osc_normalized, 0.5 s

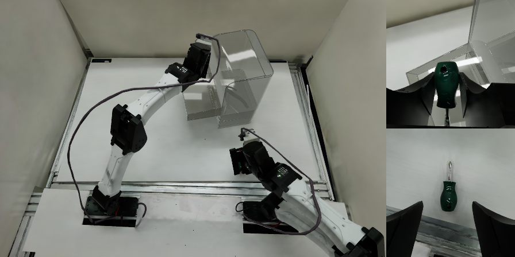R 177 -203 84, 65 21 -73, 30 -95 0, 73. L 541 -16 218, 87 -12 -48, -19 -98 -10, 34. Camera -130 -24 913, 47 2 -88, 3 -100 -1

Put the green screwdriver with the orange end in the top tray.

[0.000, 0.002, 0.000, 0.000, 0.000, 0.000, -0.68, 0.000, 0.000, -0.001, 0.000, 0.000, 0.000, 0.63]
